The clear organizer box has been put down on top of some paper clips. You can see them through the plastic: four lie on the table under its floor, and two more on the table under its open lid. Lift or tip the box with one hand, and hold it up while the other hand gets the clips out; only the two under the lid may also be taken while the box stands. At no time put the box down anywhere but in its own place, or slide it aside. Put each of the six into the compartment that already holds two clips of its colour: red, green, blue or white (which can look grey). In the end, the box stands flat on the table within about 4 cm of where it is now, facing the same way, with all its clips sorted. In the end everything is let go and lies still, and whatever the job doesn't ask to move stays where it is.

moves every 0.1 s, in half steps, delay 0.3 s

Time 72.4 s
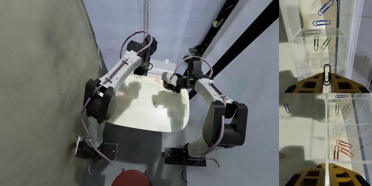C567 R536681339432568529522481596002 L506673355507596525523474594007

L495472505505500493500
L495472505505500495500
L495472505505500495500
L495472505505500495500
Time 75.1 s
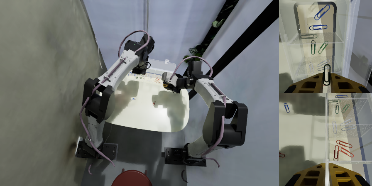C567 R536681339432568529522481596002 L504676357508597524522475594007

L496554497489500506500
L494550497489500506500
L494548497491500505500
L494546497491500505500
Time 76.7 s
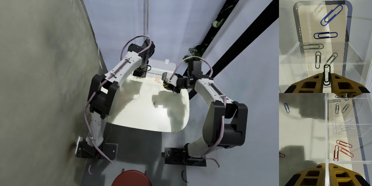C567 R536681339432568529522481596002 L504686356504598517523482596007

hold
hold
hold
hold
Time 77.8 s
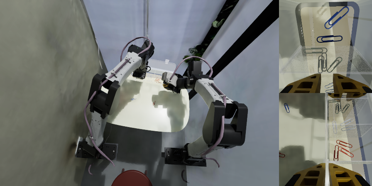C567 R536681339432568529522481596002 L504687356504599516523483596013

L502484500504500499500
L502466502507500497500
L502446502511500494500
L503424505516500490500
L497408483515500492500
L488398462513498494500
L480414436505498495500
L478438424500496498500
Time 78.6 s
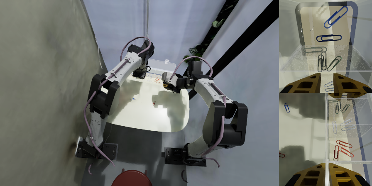C567 R536681339432568529522481596002 L504684356505598518523481596014

L480456422496496499500
L482474420492494499500
L485482417492494499500
L487484427494492499500
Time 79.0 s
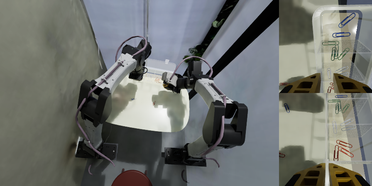C567 R536681339432568529522481596002 L498677346504599516522483596014

L488496431492492499500
L488510435492492499500
L495504453494494497500
L501508466496494497500
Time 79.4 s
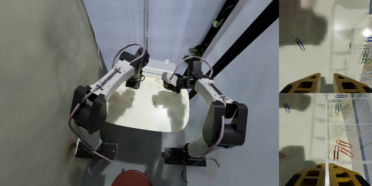C567 R536681339432568529522481596002 L494680334501600509521491597014

L504516474499494496500
L505508479501496496500
L507510483500496498500
L510512489501496496500
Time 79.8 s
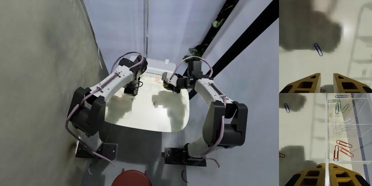C567 R536681339432568529522481596002 L492687327499600501518499598014

L508512489
L508514489498496498500
L507516493
L507518495498496500500
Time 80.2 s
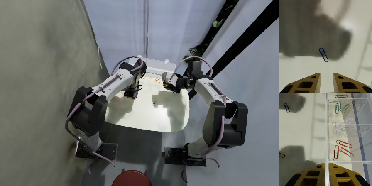C567 R536681339432568529522481596002 L491691325499600500518500598014

L505516493
L507514495
L507512495
L507514495
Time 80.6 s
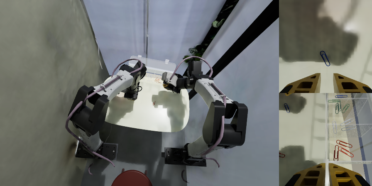C567 R536681339432568529522481596002 L491694324499600499517501599014

L505514495
L507510495
L507504495
L507498495
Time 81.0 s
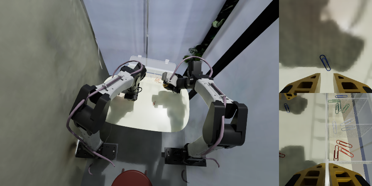C567 R536681339432568529522481596002 L491697324500600499517501599014

L507496495
L507496495
L507496497
L504496499
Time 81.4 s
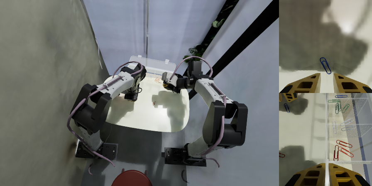C567 R536681339432568529522481596002 L491698324499600499516501599014

L502496498
hold
hold
hold
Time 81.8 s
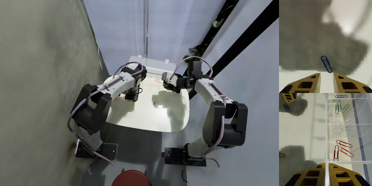C567 R536681339432568529522481596002 L492698324499600498516502599014

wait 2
L500508500500500500523
L502518498500500500523
L502518498500500500511
L501520496
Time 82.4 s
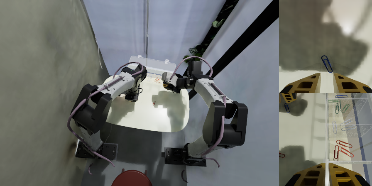C567 R536681339432568529522481596002 L492698324499600498515502599026

L500522498
L500524498
L499526496
L499530494
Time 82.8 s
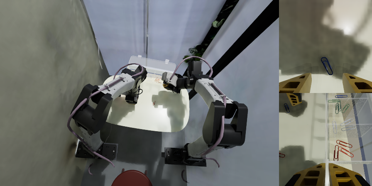C567 R536681339432568529522481596002 L493700324500600500516500599036

L499530494
L499524496
L499516496
L498514498
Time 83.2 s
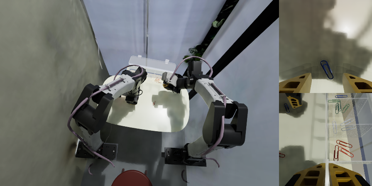C567 R536681339432568529522481596002 L493702323501600500516500599036

L498512498
L498512498
L498510498
L500506500
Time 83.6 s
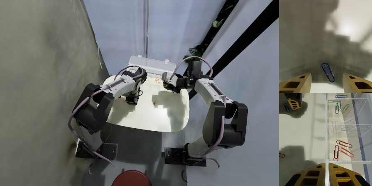C567 R536681339432568529522481596002 L493703323500600500516500599036

L500504500
L500504500
L500504500498500502470
L500504500498500502470
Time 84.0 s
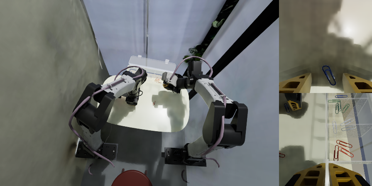C567 R536681339432568529522481596002 L493704323500600499515501599036

L500504500498500502489
hold
L500504500
L500504500
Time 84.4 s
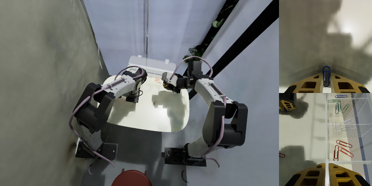C567 R536681339432568529522481596002 L493704323500600499515501599007

L500504500
L500504500
L500476500500500500500
L500448500502502500500
L502408510510502498500
L513370534524504490500
L517346559535506485500
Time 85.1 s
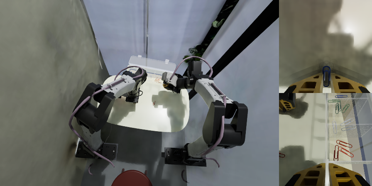C567 R536681339432568529522481596002 L491704320497600495515506599007

L511346571539506486500
L501370583536508489500
L494390592533508493500
L486416599531508497500
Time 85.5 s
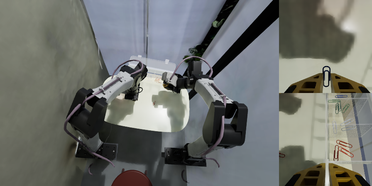C567 R536681339432568529522481596002 L493686324502600503517496599007

L485440599527508498500
L483468593520508501500
L482482586516508502500
L487482581518506501500
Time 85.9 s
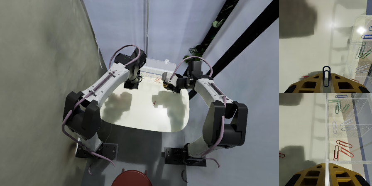C567 R536681339432568529522481596002 L494673338508598517518481597007

L490478575518506501500
L489478557514506500500
L490478551514504502500
L491478547512504502500
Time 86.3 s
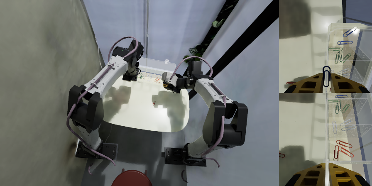C567 R536681339432568529522481596002 L493674348509597521519477595007

L493478547512504500500
L489478543512502500500
L490478539512502502500
L492478539510502502500
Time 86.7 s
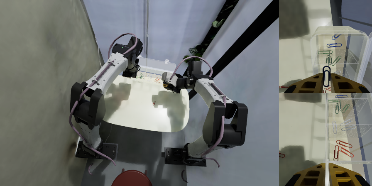C567 R536681339432568529522481596002 L493674353509597523521475595007

L492478541510502502500
L490480539510502502500
L487480530508502501500
L490480525508502501500
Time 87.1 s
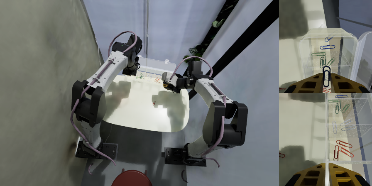C567 R536681339432568529522481596002 L493674356509596525521474594007

L490478523508502501500
L491478521508502501500
L491480521508500501500
L491480519508500501500
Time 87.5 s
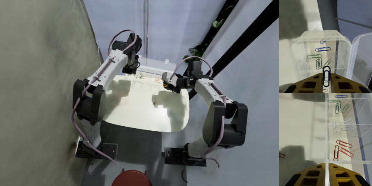C567 R536681339432568529522481596002 L492674358509596525521473594007

L492484515506500501500
L493490509
L495494505
L498498502
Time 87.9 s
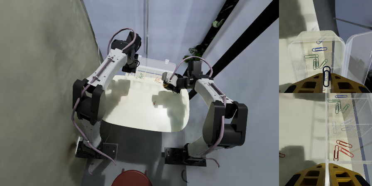C567 R536681339432568529522481596002 L492672359510596528521471593007

hold
hold
hold
hold
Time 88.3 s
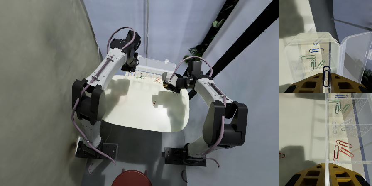C567 R536681339432568529522481596002 L491672360510595529522470593007

L498520500496500501500
L498538500491500503500
L496554497487500504500
L496556497487500506500
L498546498489500504500
L499536496491500503500
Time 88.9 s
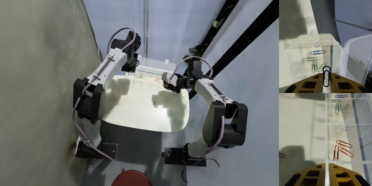C567 R536681339432568529522481596002 L491676360508596525522474594007

L499528496493500503500
L499524496
L499524496496500501500
L499520496
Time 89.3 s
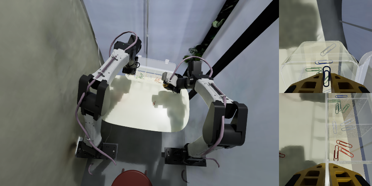C567 R536681339432568529522481596002 L491682360506598520522479595007

L499522496496500501500
L499526496493500503500
L499530494493500503500
L499522496
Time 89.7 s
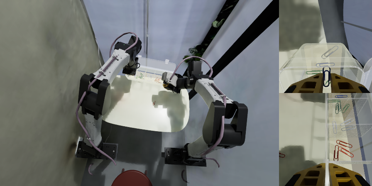C567 R536681339432568529522481596002 L491684360505598519522480595007

L499510496
L501506496
L501506496
L500506498
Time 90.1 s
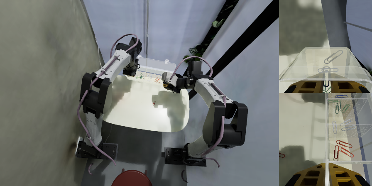C567 R536681339432568529522481596002 L491687360504598517523483596007

L501506496
L501506496
L501506496
L499506496
L499506496
L499506496
L499506496
L499504496
L501504496
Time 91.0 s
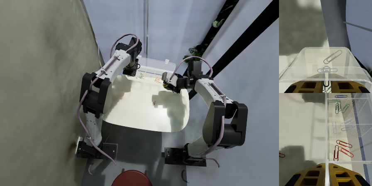C567 R536681339432568529522481596002 L491687360504598517523483596007

hold
hold
hold
L500500500500500500508
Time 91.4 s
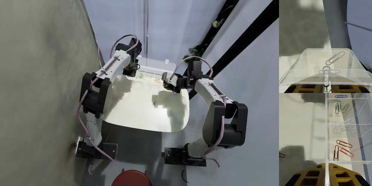C567 R536681339432568529522481596002 L490688359504599516523483596007

L500500500500500500508
hold
hold
hold
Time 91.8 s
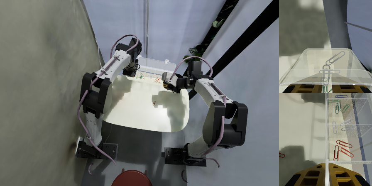C567 R536681339432568529522481596002 L490688359504599516523483596014

hold
L500484502504500499500
L501468504507500495500
L501446504511500494500
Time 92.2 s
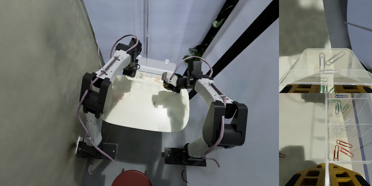C567 R536681339432568529522481596002 L490688359504599516523483596014

L503424505517500493500
L507408483517504493500
L510402461515508494500
L516422440514524500500
L526448425514538504500
L527466421511548508500
L523470429513552508500
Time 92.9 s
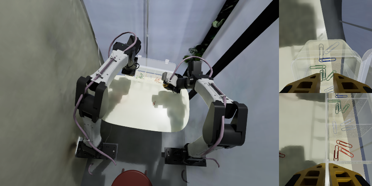C567 R536681339432568529522481596002 L491678355506597522525477594014

L520470438515554508500
L519468442515554508500
L519470444515554508500
L519472446517554509500
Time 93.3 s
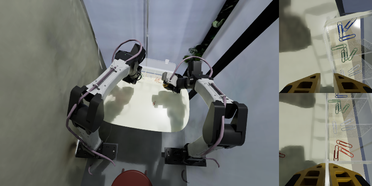C567 R536681339432568529522481596002 L495677342508597523548476584014

L518474448517556511500
L518474448517556511500
L520476450517554511500
L520478450517554511500
